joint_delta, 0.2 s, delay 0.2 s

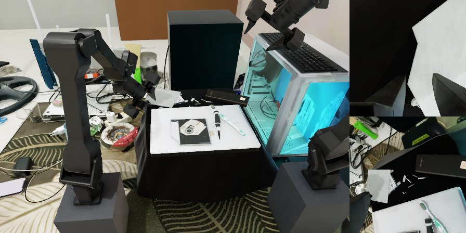R joints 14 76 87 -61 -10 42, 320 -198 285, 57 32 -75, -24 -82 -52, 86. L joints -13 106 56 -6 22 -62, 399 151 21, 42 -48 -77, 52 -57 64, 23. Camera -363 105 518, 80 -5 -60, -7 -100 -1

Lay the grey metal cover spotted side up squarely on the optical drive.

R517506517477482558500 L500498496506500500477
